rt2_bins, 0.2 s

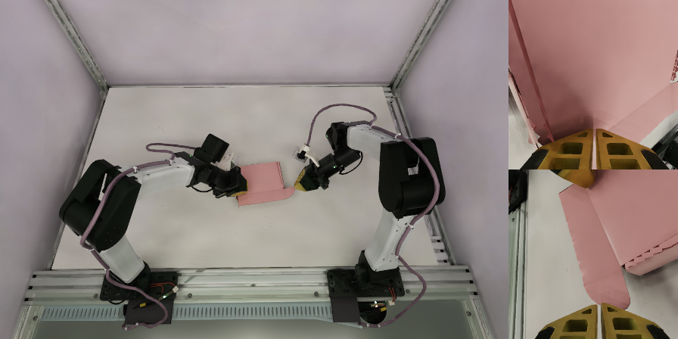R 266 -139 78, -27 75 -60, 80 -17 -57, 0. L 265 23 52, 2 -64 -77, 4 -76 64, 0. Camera -112 -3 852, 49 -1 -87, -1 -100 0

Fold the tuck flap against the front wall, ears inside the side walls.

0 129 131 127 130 103 141 255 128 128 128 128 128 128 255
